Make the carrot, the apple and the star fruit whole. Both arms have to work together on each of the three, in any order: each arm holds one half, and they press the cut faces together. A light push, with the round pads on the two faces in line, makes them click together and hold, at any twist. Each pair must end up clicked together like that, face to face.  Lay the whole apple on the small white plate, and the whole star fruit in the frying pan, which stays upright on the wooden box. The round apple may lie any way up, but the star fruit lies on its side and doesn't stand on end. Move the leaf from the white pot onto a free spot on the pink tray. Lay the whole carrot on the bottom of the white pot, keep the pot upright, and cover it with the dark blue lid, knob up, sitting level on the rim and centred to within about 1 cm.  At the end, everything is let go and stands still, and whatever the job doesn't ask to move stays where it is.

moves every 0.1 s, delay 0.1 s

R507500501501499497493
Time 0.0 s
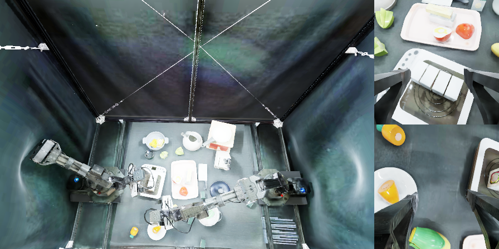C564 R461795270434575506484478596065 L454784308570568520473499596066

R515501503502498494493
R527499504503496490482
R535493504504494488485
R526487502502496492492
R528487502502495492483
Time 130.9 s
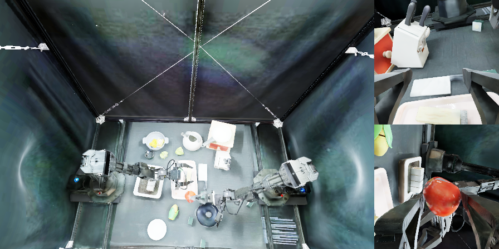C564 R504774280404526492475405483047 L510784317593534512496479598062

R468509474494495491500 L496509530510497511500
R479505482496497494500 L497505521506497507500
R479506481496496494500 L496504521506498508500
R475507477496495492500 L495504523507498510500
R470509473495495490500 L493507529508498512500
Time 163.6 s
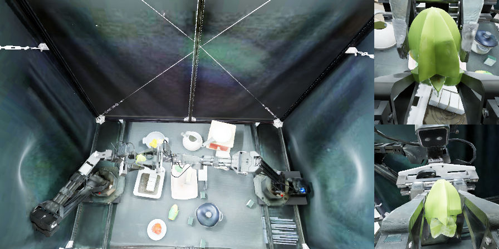C564 R441746326402482498494518598039 L448762324588547499490520598037

R500509497 L500493501
R499512498 L500493502
R499512499 L500495502
R499511500 L500497502
R499513500 L500497502
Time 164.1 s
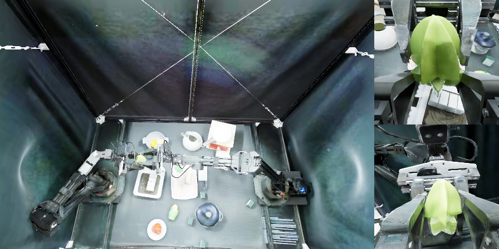C564 R441746326402480498494517598039 L448760324588547499491520598037

R499511500 L500497502
R499512499 L500498502
R499511499 L500497502
R499511499 L500497502
R499509499 L500497502
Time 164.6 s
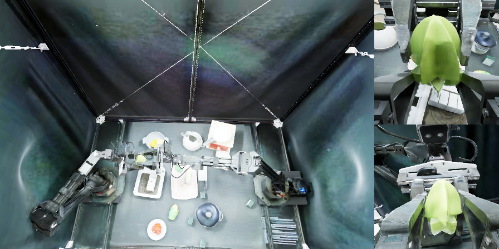C564 R441746326402480498494517598039 L448760324588547498491520598037

R500509500 L500497502
R500509500 L500497502
R499508500 L500497502
R499508500 L500497502
R500507500 L501498502
R500508500 L501497502
R499508500 L501497502
R499509499 L501498501
R500508499 L501498501
R500508499 L501498501
R499509499
R499509499
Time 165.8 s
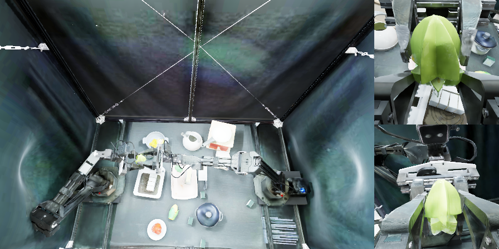C564 R441746326402479498494517598039 L448760324588547499490519598037

R499509498
R499508498
R499510498
R499509498
R500504499500500499490
R500501500500500500490 L500499500
L500500499500500500522
R499502499 L500501499500500500522
R500503499 L499504498500501501514
R500496499 L498508497
R500495499 L498508497
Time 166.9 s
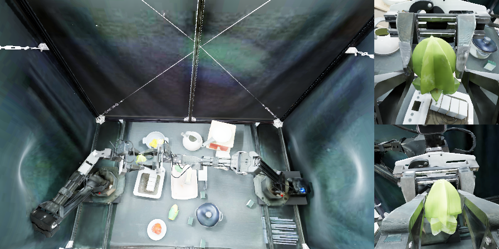C564 R441748326402481498495517598039 L449758325589545500490519598057

R500495500 L498508498
R500495499 L498507498
R500496500 L495504499
R500496500 L491500500
R500496500 L483495502
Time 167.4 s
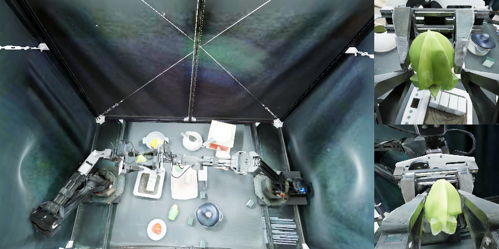C564 R441748326402481498495517598039 L447759324588547499491520598057

R500496500 L478490502
R502494509500503499490 L474484503
R504493519501505497490 L473481502
R508492531501508494490 L476472503
R512487541501511492490 L480465503
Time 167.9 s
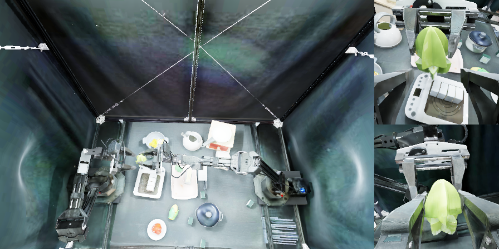C564 R441750329401486501499517599039 L437753325589546500490520597057

R514487544501511492490 L484466503
R516490545500511492490 L487475508
R518491544500511491490 L489485512
R519492545500512491490 L491489515
R515490533500508494490 L494493512
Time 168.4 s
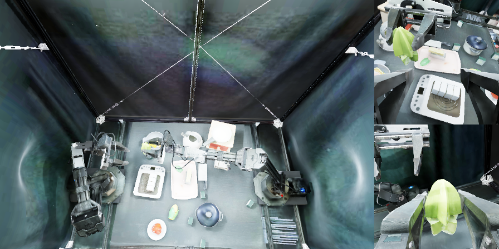C564 R446749346401500517517514597039 L431743328589546499491520597057

R517493532499508494490 L496499508
R520495534499509492490 L498504507
R524495540499510490490 L498506508
R519493532499508494490 L499505505
R521494531499508493490 L500504502
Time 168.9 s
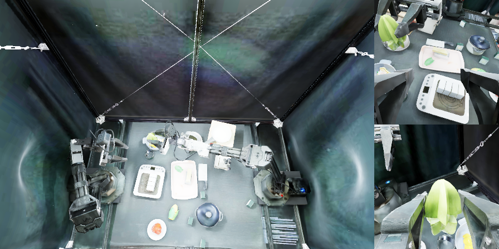C564 R453750360405513528530513595039 L430744331589546500490520598057

R525496531498508492490
R529496534498509490490
R522494528498507494490
R524496528498507493490
R528499527498508491490
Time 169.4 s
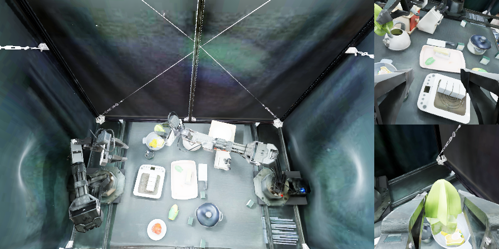C564 R461752371411526536540511591039 L430744332589546500490520598057

R533500530497509489490
R525497525500507492490
R527499524498506492490
R531500523497506491490
R537502526495508489490
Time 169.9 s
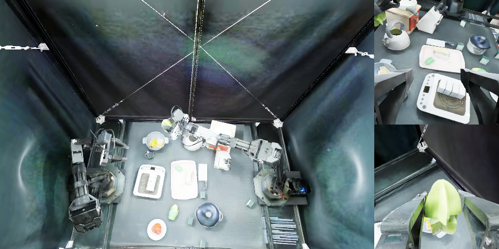C564 R471755380419541543550508586039 L430745332589546499490520597057

R541503527494508489490
R542504524494508488490
R541505520494507488490
R543506517493507488490
R544506514493506488490
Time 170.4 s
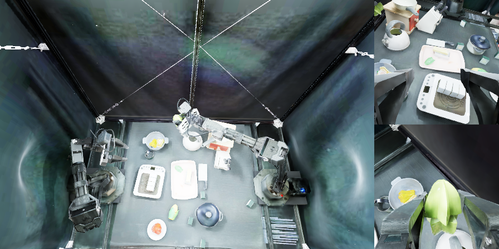C564 R487759389434559546560505580039 L430745332589546499490520597057

R543506513493506488490
R543506509492505488490
R544507506491505488490
R542507505491504489490
R543507503490504489490
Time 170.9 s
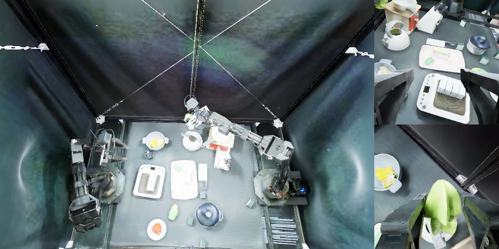C564 R504764392449576541566503575039 L430745332589546499490520598057

R545507500489504489490
R542506499490504489490
R542505496490503489490
R543507492488503489490
R540505492489503490490
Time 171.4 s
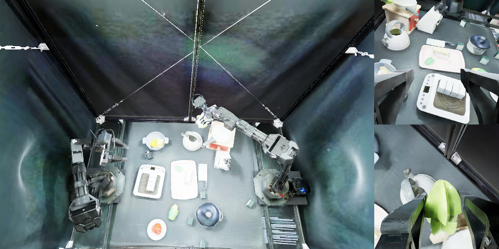C564 R521768391465589530569503572039 L430745332589546499490520598057

R542505490488503490490
R542505487487502490490
R539504488488501491490
R538504485487501491490
R539504482486501491490
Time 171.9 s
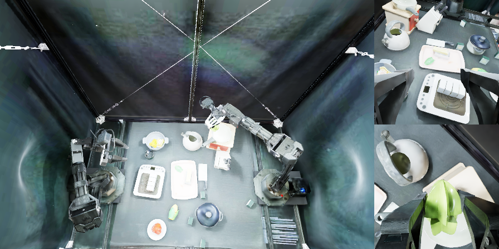C564 R537771386479597513571505571039 L430745332589546499490520598057

R534503484488501492490
R526510488490501494490
R519515491493501496490
R515518492494501497490
R513515494495501497490
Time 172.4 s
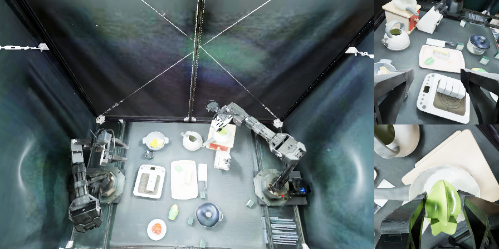C564 R547776380488599500572509569039 L430745332589546499490520598057

R509513497497501498490
R507513499
R505512500
R504512500
R504510501
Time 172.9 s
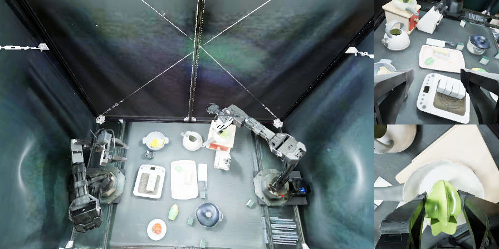C564 R548780379489599499572509569039 L430745332589546499490520598057

R504511500
R504511500
R505512500
R505511500
R504509500498500499521
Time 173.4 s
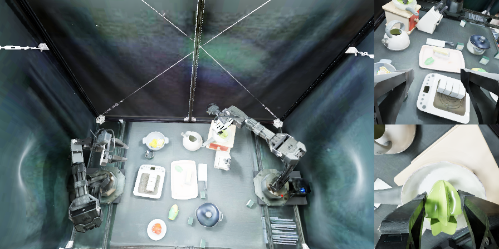C564 R548782379488599499572509569039 L430745332589546499490520598057

R504508501498500499521
R504508500498501499515
R505507501
R504507501
R503505500
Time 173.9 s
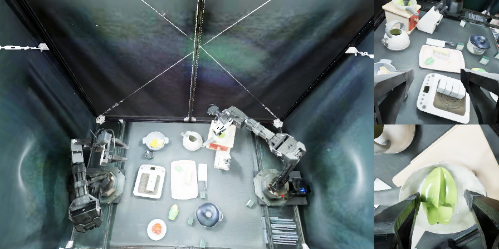C564 R549783379488599499572509569059 L430745332589546499490520598057

R502503500
R501502500
hold
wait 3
R501493500
R502486501
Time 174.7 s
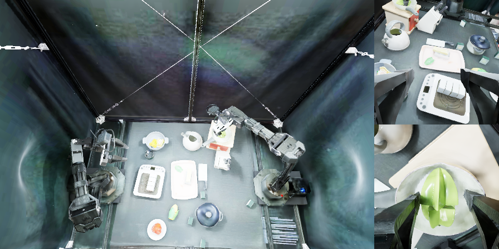C564 R549784379489599497572509568059 L430745332589546499490520598057

R501471502
R501457504
R506455511
R513460518
R516472519502500502506
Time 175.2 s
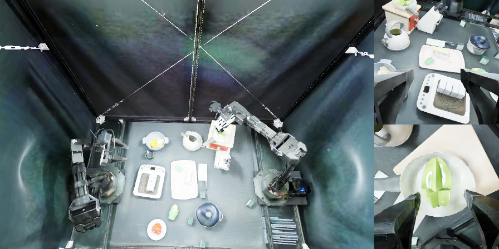C564 R552773381491599495572510568059 L430745332589546499490520598057

R513481516502500502506
R508487511
R504489508
R503490507
R503490508
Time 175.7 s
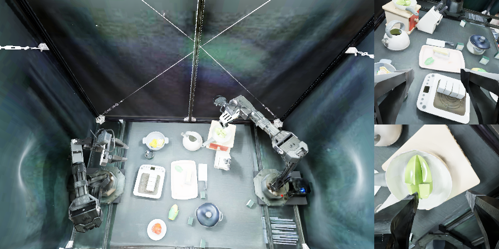C564 R558770386490599496573510568064 L430745332589546499490520598057

R504491508
R504493508
R501493505
R499493504
R498494502
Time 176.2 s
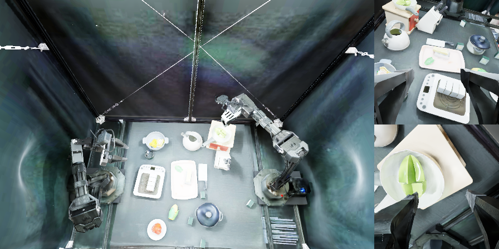C564 R560769387490599496573510568064 L430745332589546499490520598057

R498494502
R497494502
R498494502
R498495501
R498497501
R499497500
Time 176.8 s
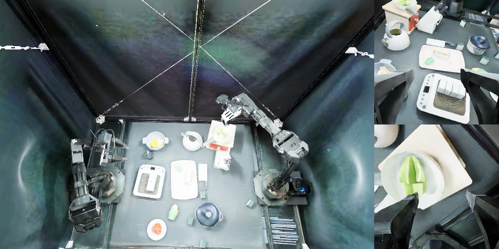C564 R559768388489599497572510568064 L430745332589546499490520598057

hold
hold
hold
hold
hold
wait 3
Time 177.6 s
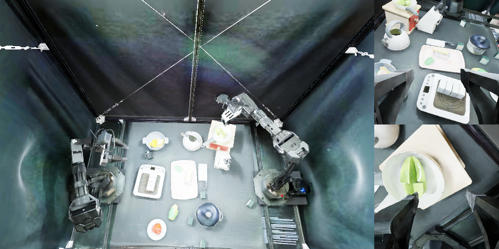C564 R559768388489599497572510569064 L430745332589546499490520598057

hold
hold
hold
hold
hold
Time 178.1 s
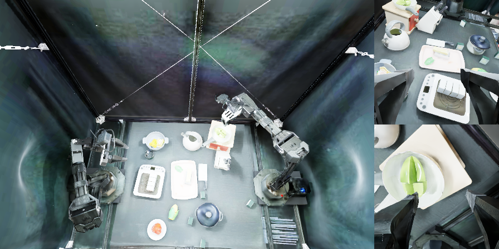C564 R559768388489599497572510569064 L430745332589546499490520598057

hold
hold
hold
hold
hold
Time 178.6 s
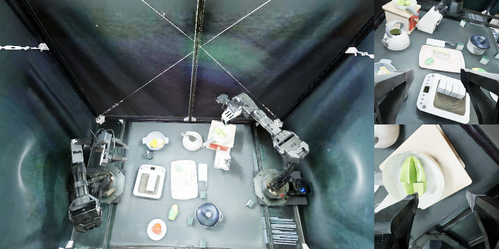C564 R559768388489599497572510569064 L430745332589546499490520598057

done
